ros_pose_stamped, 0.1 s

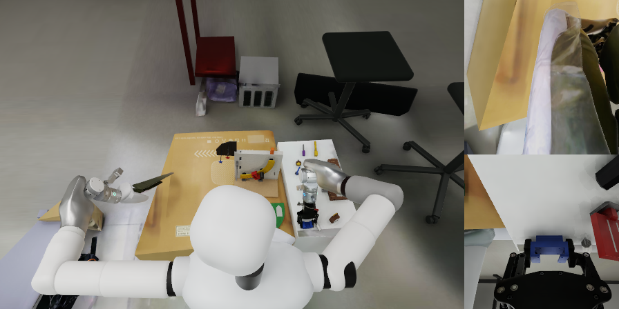R 290 -302 19, -47 -1 -88, 3 -100 -1, 43. L 384 417 113, 19 -48 -86, 19 -84 51, 70. Camera -160 33 1250, 56 -1 -83, -4 -100 -1
right_pose: {position: {x: 0.2900, y: -0.3021, z: 0.0194}, orientation: {x: 0.969, y: 0.017, z: -0.245, w: 0.001}}
right_gripper: {position: 0.0428}
left_pose: {position: {x: 0.3837, y: 0.4174, z: 0.1131}, orientation: {x: 0.956, y: 0.120, z: 0.068, w: 0.259}}
left_gripper: {position: 0.0704}

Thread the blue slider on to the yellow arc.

right_pose: {position: {x: 0.2897, y: -0.3027, z: 0.0228}, orientation: {x: 0.969, y: 0.017, z: -0.245, w: 0.001}}
right_gripper: {position: 0.0000}
left_pose: {position: {x: 0.3838, y: 0.4176, z: 0.1130}, orientation: {x: 0.956, y: 0.121, z: 0.068, w: 0.259}}
